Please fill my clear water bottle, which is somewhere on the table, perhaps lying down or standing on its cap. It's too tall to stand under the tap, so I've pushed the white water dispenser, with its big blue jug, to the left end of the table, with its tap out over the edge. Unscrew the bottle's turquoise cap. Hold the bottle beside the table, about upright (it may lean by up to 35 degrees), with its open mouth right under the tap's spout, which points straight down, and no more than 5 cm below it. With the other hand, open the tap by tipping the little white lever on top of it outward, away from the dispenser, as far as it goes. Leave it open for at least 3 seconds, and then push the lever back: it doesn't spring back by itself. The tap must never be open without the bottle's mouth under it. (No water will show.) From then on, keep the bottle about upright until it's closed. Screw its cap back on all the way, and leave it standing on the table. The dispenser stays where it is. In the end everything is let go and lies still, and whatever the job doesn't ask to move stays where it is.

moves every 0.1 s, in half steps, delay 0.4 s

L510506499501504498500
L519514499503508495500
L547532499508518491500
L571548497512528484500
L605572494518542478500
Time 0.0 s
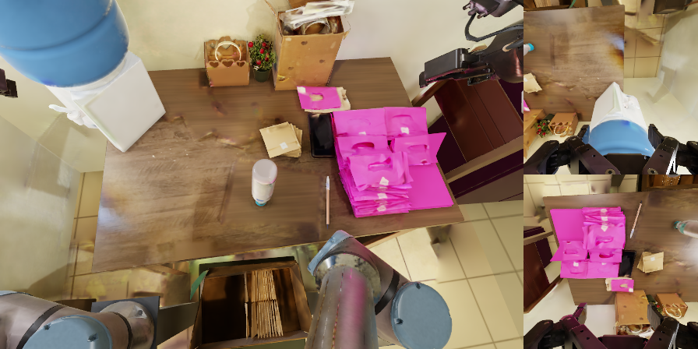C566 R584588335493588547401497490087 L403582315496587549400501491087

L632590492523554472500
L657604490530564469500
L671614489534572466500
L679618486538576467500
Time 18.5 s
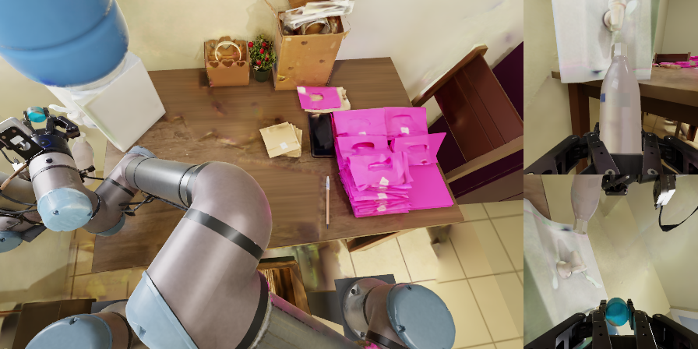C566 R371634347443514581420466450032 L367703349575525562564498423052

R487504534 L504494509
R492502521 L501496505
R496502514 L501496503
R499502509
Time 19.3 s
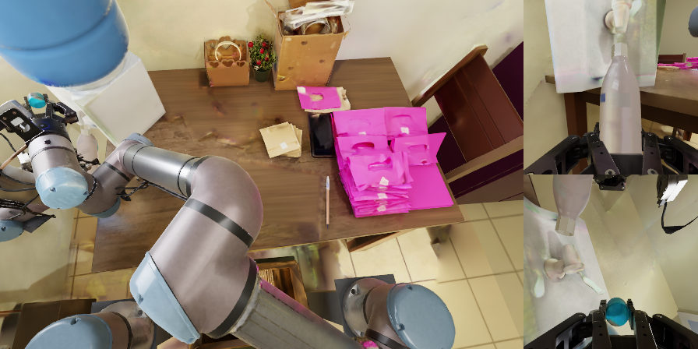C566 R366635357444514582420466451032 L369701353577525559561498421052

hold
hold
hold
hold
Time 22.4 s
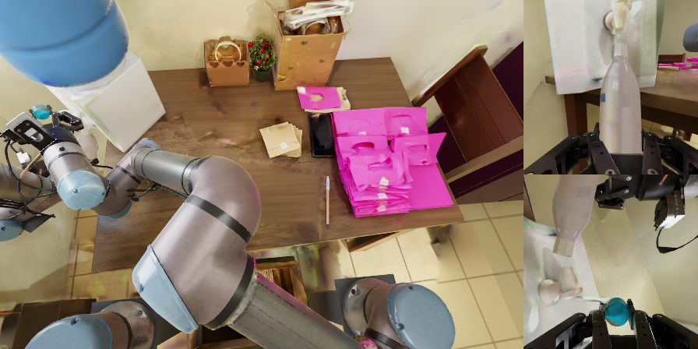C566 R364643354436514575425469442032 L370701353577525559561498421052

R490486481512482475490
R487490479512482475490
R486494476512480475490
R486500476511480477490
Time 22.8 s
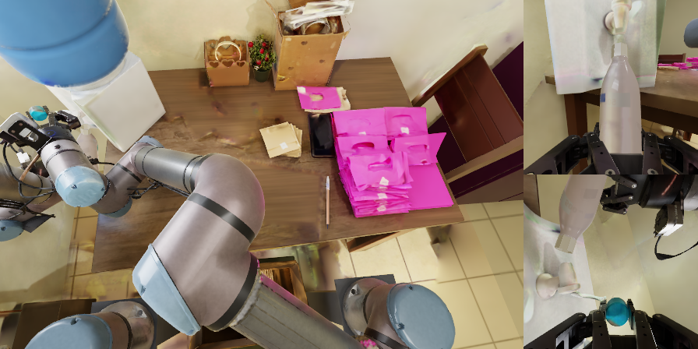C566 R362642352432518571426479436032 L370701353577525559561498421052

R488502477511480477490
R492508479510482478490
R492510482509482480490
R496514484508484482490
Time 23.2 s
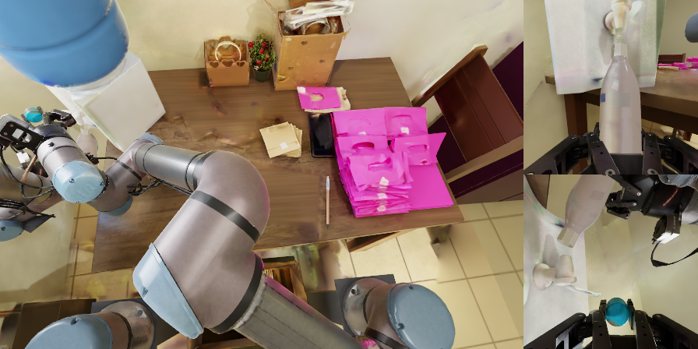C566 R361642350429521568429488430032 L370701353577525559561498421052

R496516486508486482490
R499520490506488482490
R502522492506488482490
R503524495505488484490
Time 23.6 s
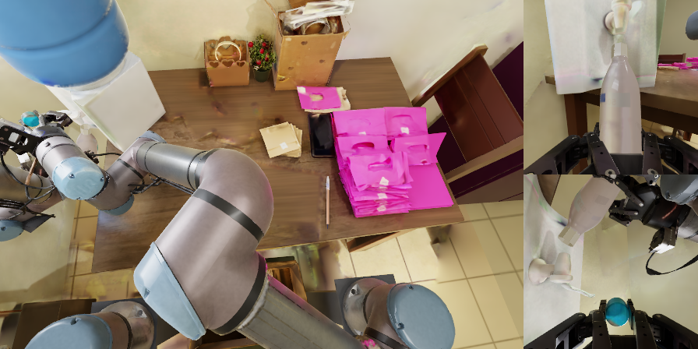C566 R360643347426525563435498424032 L369701353577525559561498421052

R505524496505490487490
R505524496505490487490
R505522496504492489490
R505518496503492490490
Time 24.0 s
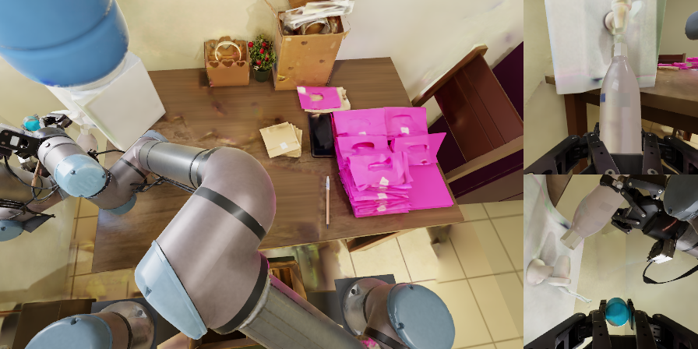C566 R359647346425530559440506421032 L369701353577525559561498421052

R504516498503494490490
R502510497504494493490
R502508497503496495490
R505504503507498495490
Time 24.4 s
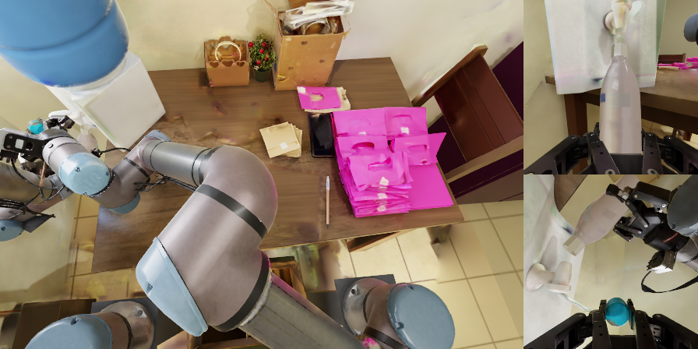C566 R360650345424532557443510419032 L369701353577525559561498421052

R507504508513502494490
R512500516520506493490
R515498522526510495490
R515488525526518499490
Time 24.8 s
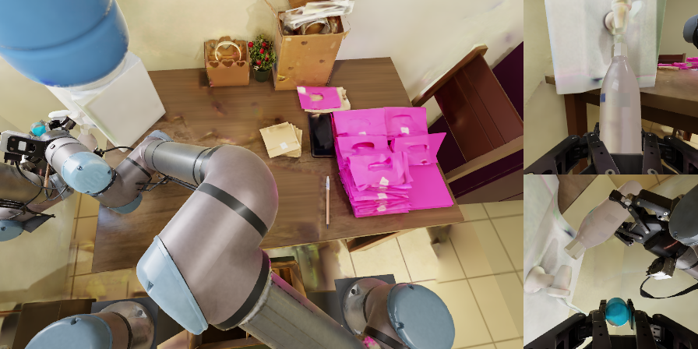C566 R360652345424534555445513417032 L369701353577525559561498421052

R513478529525524505490
R515474530520528509490
R515472530517530510490
R514474527513528510490
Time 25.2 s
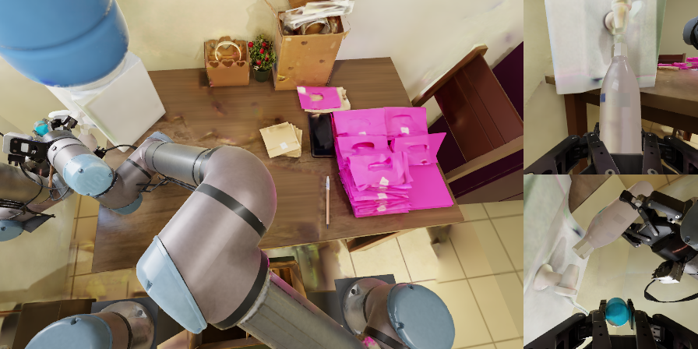C566 R361652347426532559444520420032 L369701353577525559561498421052

R514478524511524509490
R510484515508516507490
R507490508504510505490
R502494504502506504490
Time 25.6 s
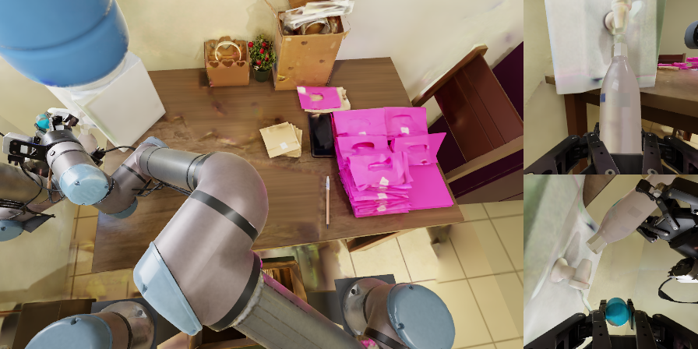C566 R363649351432524570435525428032 L369701353577525559561498421052

R502494504
R502496504
R502496504
R503496502
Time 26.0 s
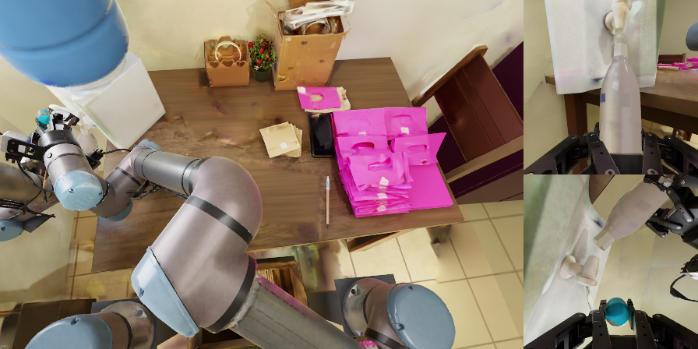C566 R364647353437520575429526434032 L369701353577525559561498421052

R503496502
R504490493500498500490
R506486485500494500490
R520470465496490500490
R531452446493484500490
R554432427486482501490
R575416414479482500490
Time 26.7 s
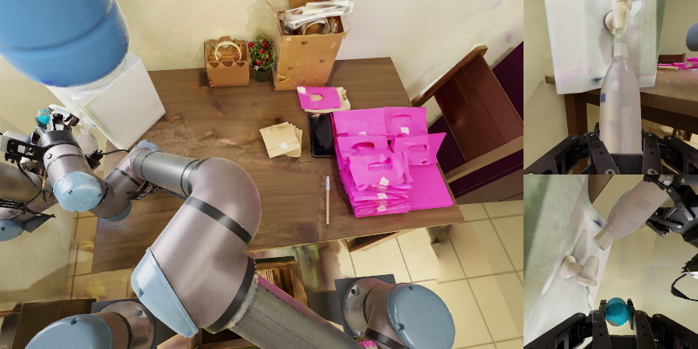C566 R364647353438519576429525435032 L369701353577525559561498421052

R595412417465484496490 L493502492500498500490
R610412423453486489490 L487504483500496500490
R620428441436492483490 L479498457500490500490
R626442455425496477490 L472490433500486500490
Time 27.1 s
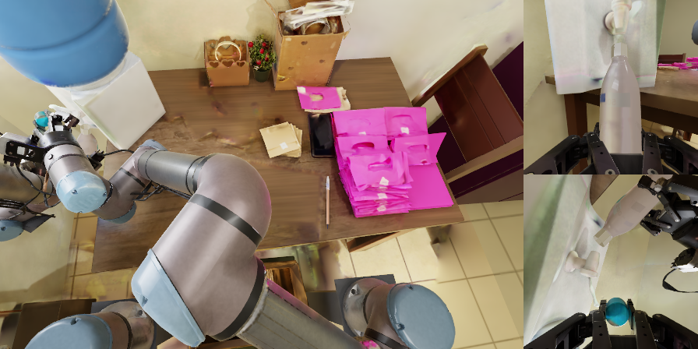C566 R369642346433522571433523429032 L369701353577525559561498421052

R628456468413502475490 L474464410500482500490
R630466476405506472490 L475438395502480501490
R628472480401512472490 L490398394502482501490
R627472481398518473490 L505366401500486500490
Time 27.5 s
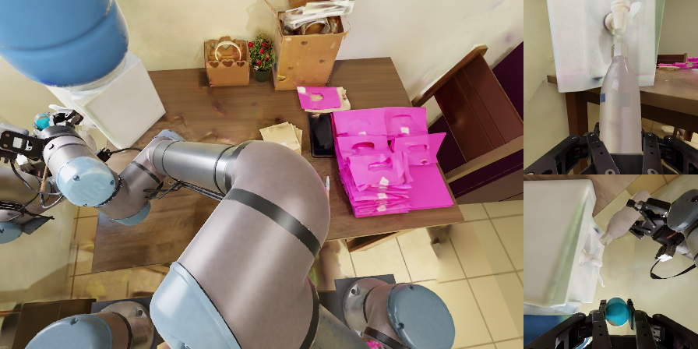C566 R381632338431540560438510422032 L368701350575525561563498422052

R624472482397524475490 L530344420500492500490
R620468484399530476490 L553334441500500500490
R616466484400534477490 L587348458500510500490
R613464485401538479490 L617366471500516500490
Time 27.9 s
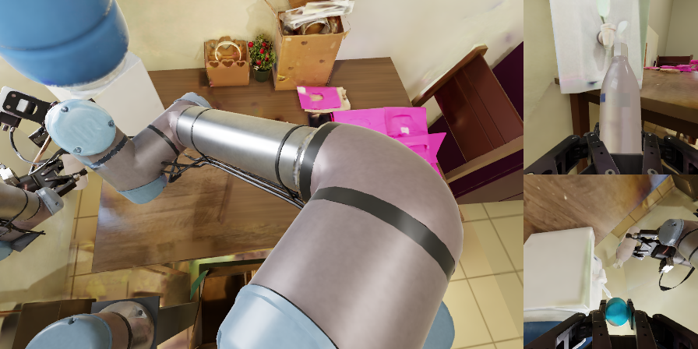C566 R394629336438565544436490424032 L365694339571525566568499427052

R609470485405540480490 L654396479500526500490
R606476485411542483490 L680422485500534500490
R596484486423538485490 L698444486500540500490
R585492489435536488490 L708458489500546500490
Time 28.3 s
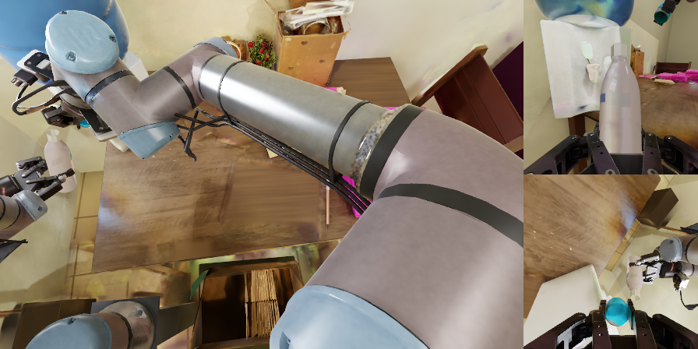C566 R408626335449584517426468441032 L370675331570525567569499428053

R568500491454528492490 L693468487500544500490
R552506494469520494490 L676474487500542500490
R535506495481512496490 L637480487500532500490
R523506497489506498490 L606486490500526500490
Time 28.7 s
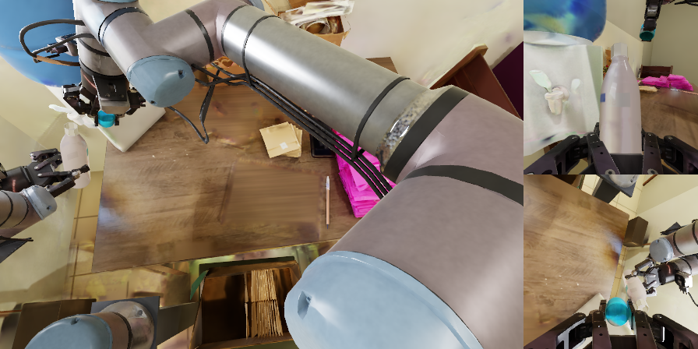C566 R421624333457590492416457468032 L391664330578525557559499419052

R513504498496504500490 L567492493500516500490
R508500498 L540494495500510500490
R504498498 L523498497
L510498499
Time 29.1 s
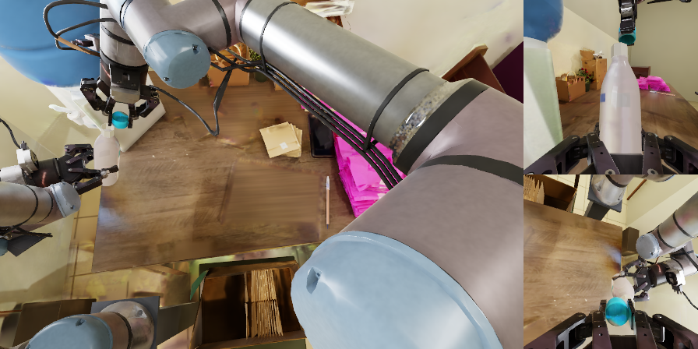C566 R428625333459589482412456484032 L412661328587525543545499411052

L505498499
hold
hold
hold
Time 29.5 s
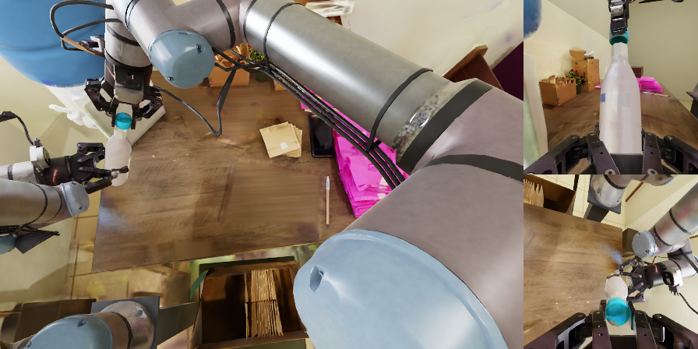C566 R429625333458589481412456485032 L418660328589525538540499408052

hold
hold
R497508498
R492514498
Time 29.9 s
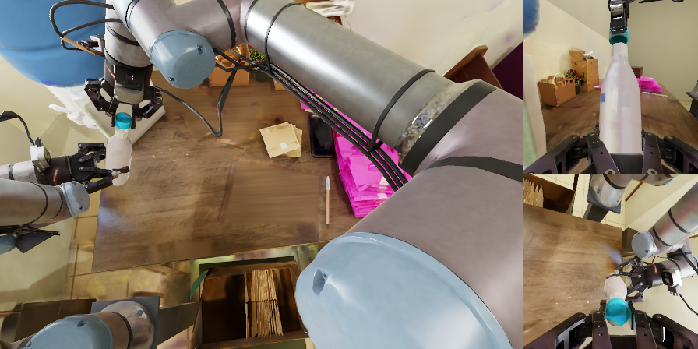C566 R429625332458589481412455485032 L419660328589525538539499408052

R490520497
R489524496
R489526496
R493522496
R493520496
R493520496499500497490
R493520496
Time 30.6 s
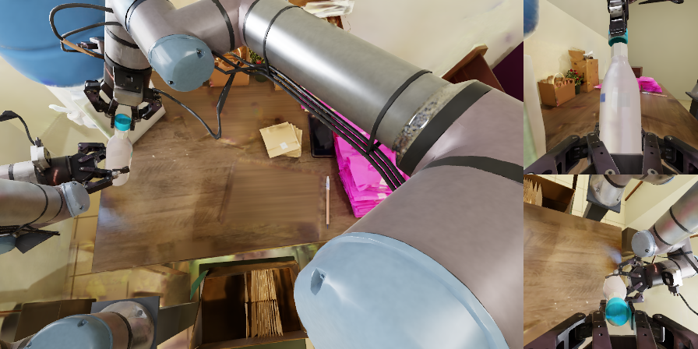C566 R428626332458589481412455485033 L419660328589525538539499408053

R492520498498502496490
R494518499
R494516499
R494514499
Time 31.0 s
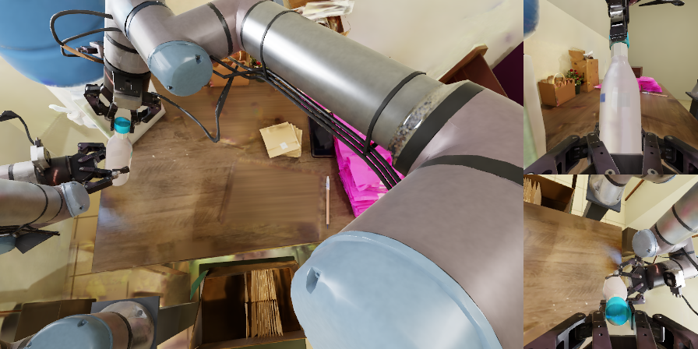C566 R427628332458589481412455485032 L418660328589525538539499408053

R494512499498502499490
R494512499
R494512499498504499490
R494514499
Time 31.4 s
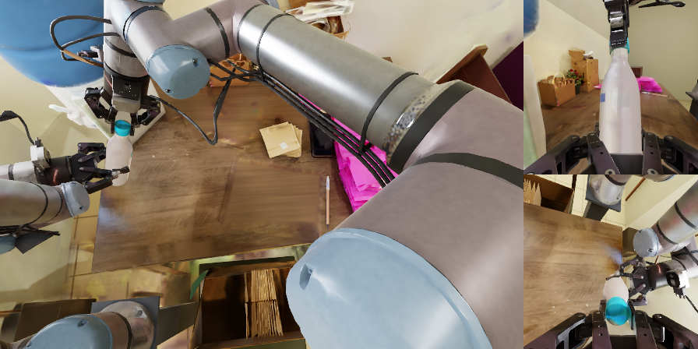C566 R427630331459589481411456486032 L418660328589525538539499408053

R495514497498504499490
R497514498498504499490
R497512498498504499490
R497512498492516498490
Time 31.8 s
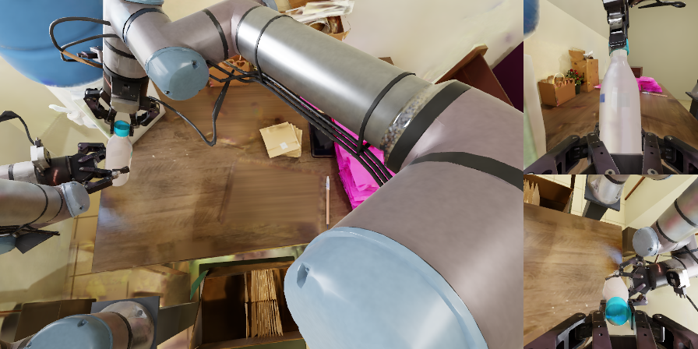C566 R426630331459589481411456487032 L418660328589525538539499408052

R498510499487528495490
R498508499480540491490
R500506500477548489490
R500504500462578482490
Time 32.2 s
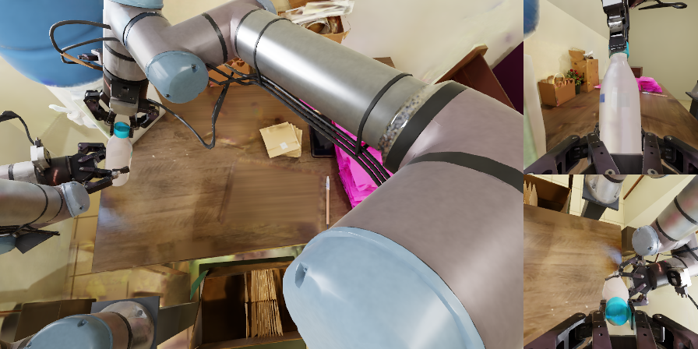C566 R426631331459589481411456489032 L418660328589525538539499408052

R500504500449606477490
R500502500438632471490
R498502499430648469490
R499502502432646470490
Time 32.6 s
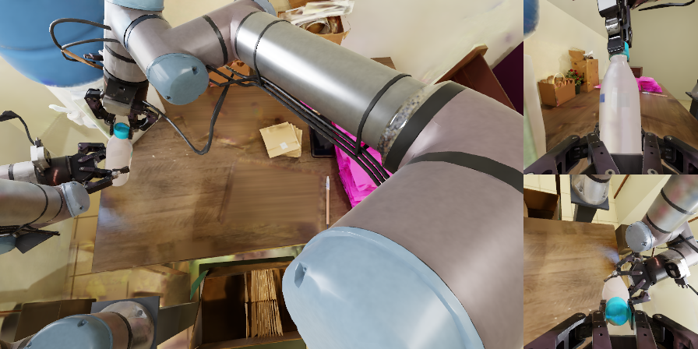C566 R425632331459589481409460509032 L419660328589525538539499408052

R499502502436638472490
R500502500445616475490
R500500500455596478490
R502498501469568486490
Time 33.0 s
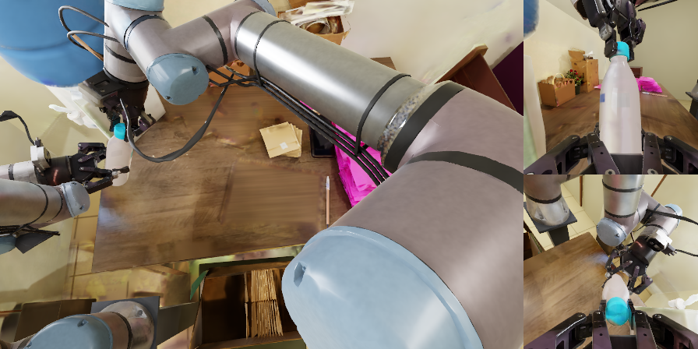C566 R425632331459589481421476557032 L419660328589525538539499408052

R502498501480544491490
R502498501487526495490
R502498501495514497490
R502498501497506498490
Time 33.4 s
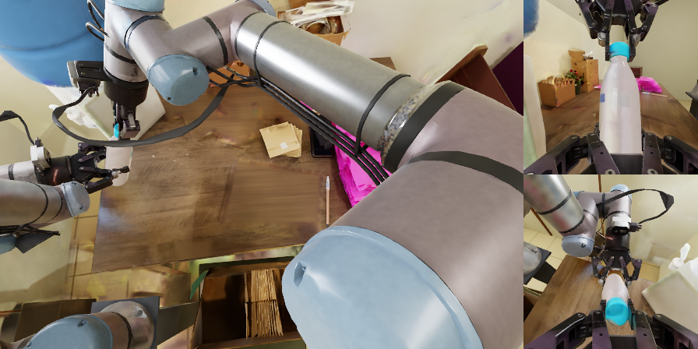C566 R425632331459589481459501591033 L419660328589525538539499408052

hold
hold
hold
hold
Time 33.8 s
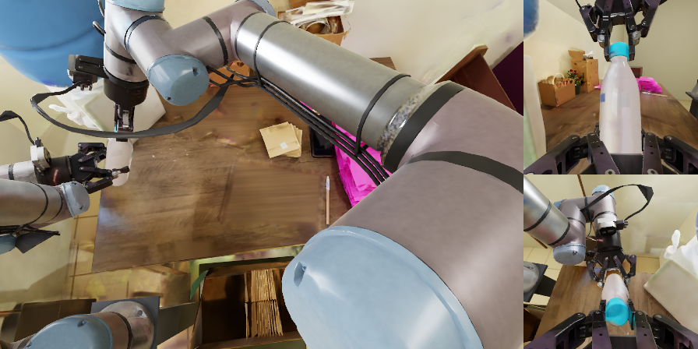C566 R425632331459589481473508596033 L419660328589525538539499408052

hold
L500502500500500500536
L500502500500500500536
L500502500500500500536
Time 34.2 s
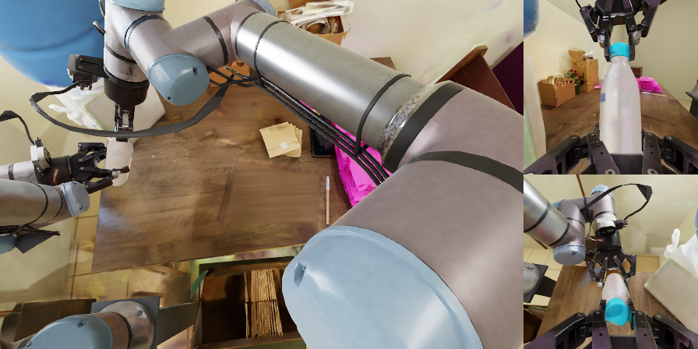C566 R425632331459589481473509596033 L419660328589525538539499408052

L500502500500500500536
L500502500500500500535
L500500500500500500519
hold
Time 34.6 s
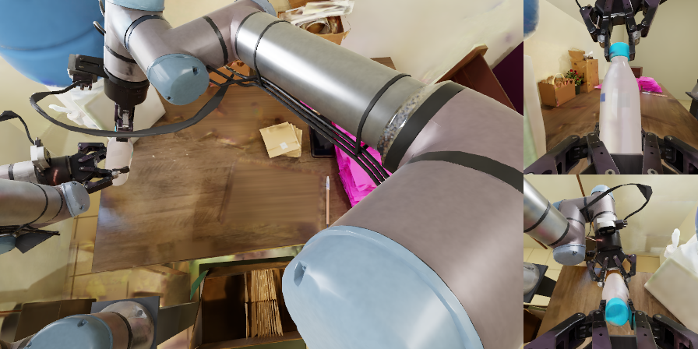C566 R425632331459589480473509596033 L419660328589525538539499408053

hold
hold
hold
hold
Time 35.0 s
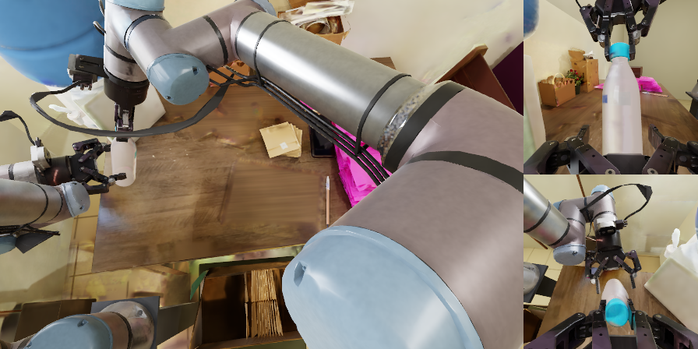C566 R426632331459589480473509596033 L419660328589525538539499408088

hold
hold
hold
R502502501503500495490 L495496497500498500500
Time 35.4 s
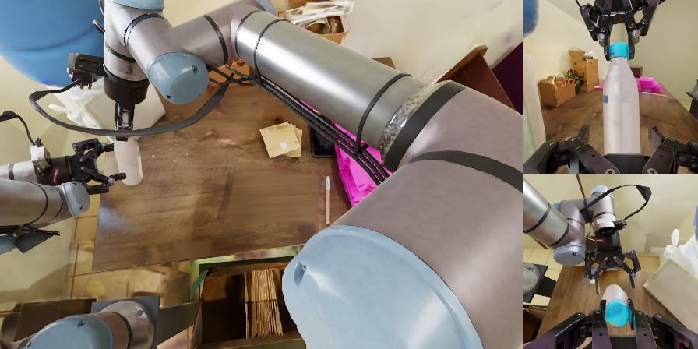C566 R426632331459589481474509596033 L419660328589525538539499408088

R502502501503502490490 L489494496
R506504501510502478490 L476484490500492500500
R508504502515502467490 L464478486500488500500
R511506504519502456490 L454470480500484500500
R514504504522502450490 L446464478500482500500
R516504505524502447490 L442462476500482500500
R516502505524502447490 L441462475500482500500
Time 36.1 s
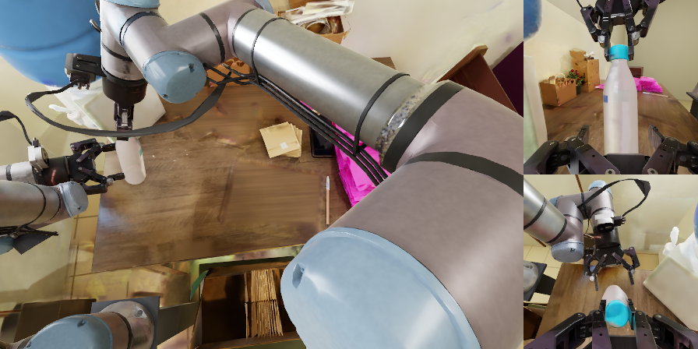C566 R426632331464592483475508596033 L417659327588525539541499409088

R513502505522502455490 L450468478500484500500
R511500504518502462490 L460474481500486500500
R506510501512500475490 L473482487500490500500
R504520500507500483490 L483490493
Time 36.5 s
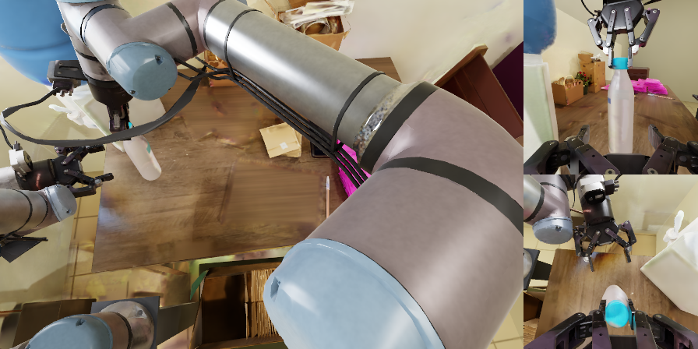C566 R428632332481598491477505597033 L411655325586525545547499412088

R501526498503500490490 L491494495
R500530500 L497498498
R498524499
R498518499
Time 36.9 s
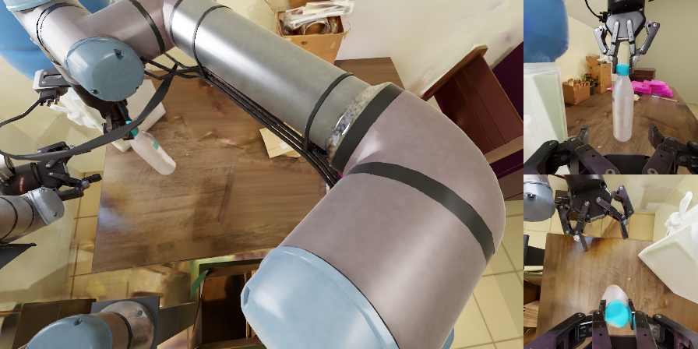C566 R429633333498600499478500598033 L406652323583525550552499415088

R499514497
R499508497
R499506497
hold
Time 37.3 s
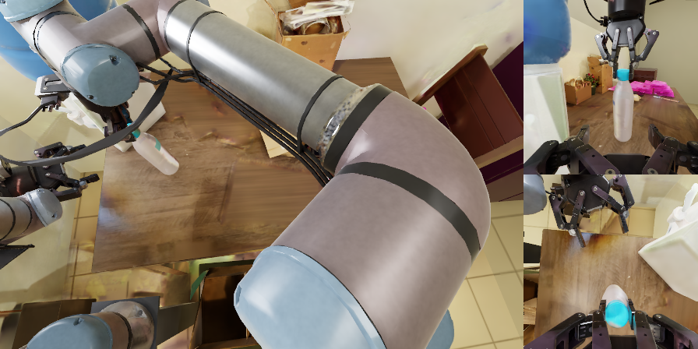C566 R429636333500600500478500598033 L405651322582525551553499415088

hold
hold
R500500500499500502537
R502500501499500502537
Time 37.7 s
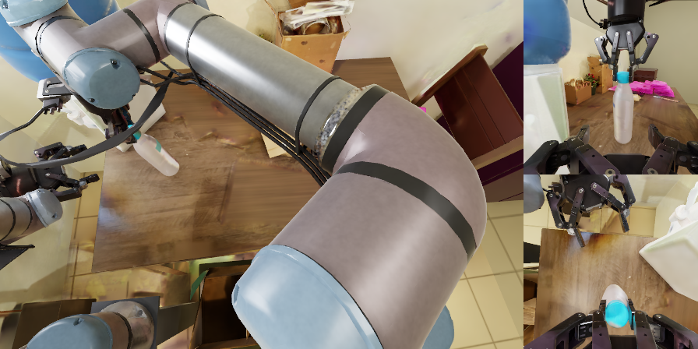C566 R429637333501600500478500598033 L405651322582525551553499415088

R502500501499500502537
R503498499500500500537
R502496501500500500528
R502494501502500501513
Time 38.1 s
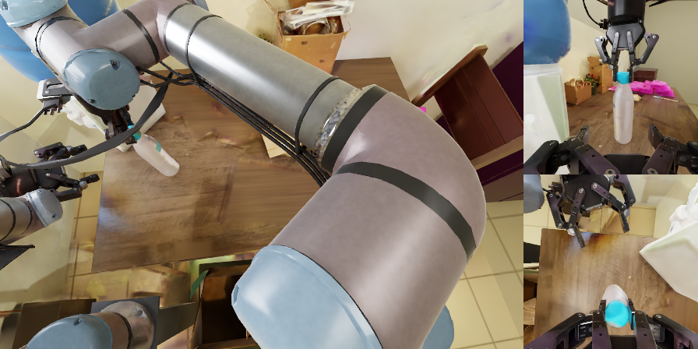C566 R429637333500600500478500598033 L405651322582525551553499415088

R502494501
R502496501
hold
hold
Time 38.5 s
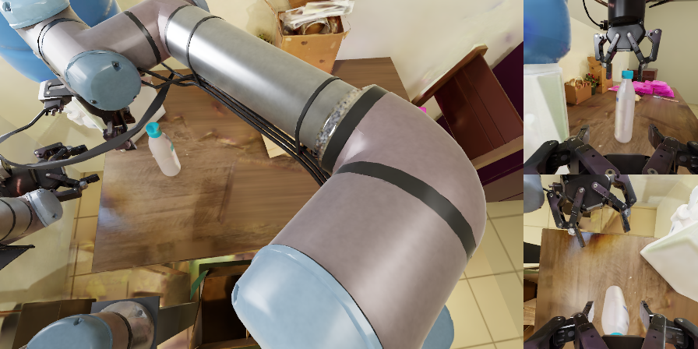C566 R429637332500600499478501598070 L405652322582525551553499415088

hold
hold
hold
R498486499
